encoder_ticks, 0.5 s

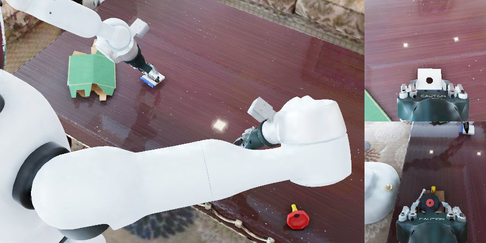R joints 42 43 -113 76 56 13 -48, 478 -232 77, -3 53 -85, 100 5 0, 51. L joints -33 -63 101 -75 -135 17 -28, 641 159 28, 43 -7 -90, -16 -99 0, 60. Camera -165 -493 1064, 52 34 -78, 54 -84 0
2522,2536,757,2912,2682,2198,1499,51,1678,1334,3199,1197,515,2245,1730,60

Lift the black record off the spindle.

2565,2425,742,3054,2596,2156,1539,44,1713,1340,3130,1074,412,2077,1509,53
